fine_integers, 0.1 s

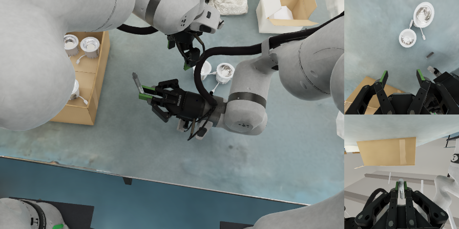R 380 60 157, 13 99 4, -99 13 0, 15. L 534 -26 135, 0 -1 -100, -79 -62 1, 83. Camera 0 0 850, 42 -3 -91, 10 -99 8
37973,6046,15742,-10880,12394,11296,1479,53442,-2631,13536,28162,-13674,73,8301

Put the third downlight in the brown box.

37953,6026,15724,-10885,12396,11311,0,55432,-6765,10512,28343,-13688,-65,8254
